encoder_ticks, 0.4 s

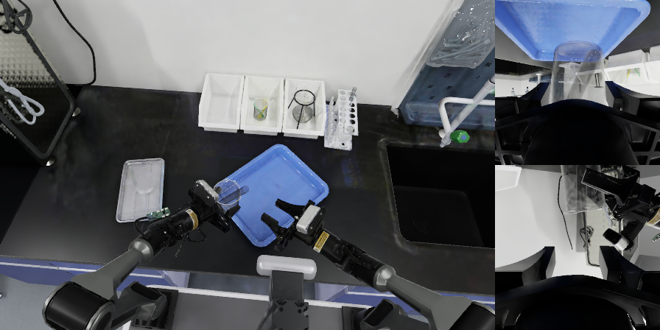R joints 43 71 -24 -24 -40 26, 223 -12 246, 53 84 -9, -83 54 12, 45. L joints -18 70 -23 60 -24 -47, 282 121 165, 66 -60 -45, 67 74 0, 69. Camera -100 42 975, 53 3 -85, 8 -100 2
2534,2856,1775,1773,1589,2340,45,1839,2847,1781,2727,1771,1514,69

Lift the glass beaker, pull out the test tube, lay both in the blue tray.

2534,2837,1764,1775,1586,2341,45,1811,2865,1738,2729,1761,1505,65
